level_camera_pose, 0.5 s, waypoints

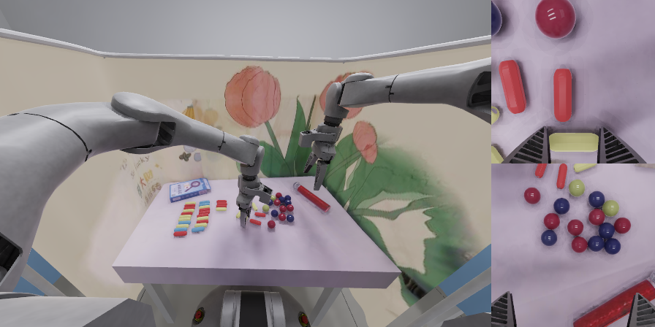R 286 374 544, -8 100 0, 3 0 100, 119. L 4 559 485, -6 100 3, -35 0 -94, 51. Base. Camera 579, 0 48 88, 100 -1 0
R572593386492600500503500600119 L501640371494600503465500406051 B500500500

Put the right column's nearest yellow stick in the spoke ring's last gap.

L501640371495600502464500407066
